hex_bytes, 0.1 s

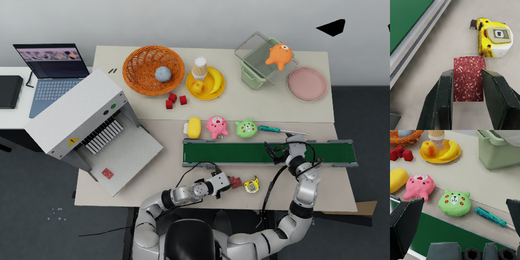R 289 808 271, -34 43 84, 93 1 37, 82. L 137 977 154, 80 51 31, 36 -1 -93, 26. Camera 1034, 0 93 36, 100 0 0

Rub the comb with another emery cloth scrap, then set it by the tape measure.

80080080080080080000081B86B8757ED7F5816FFF
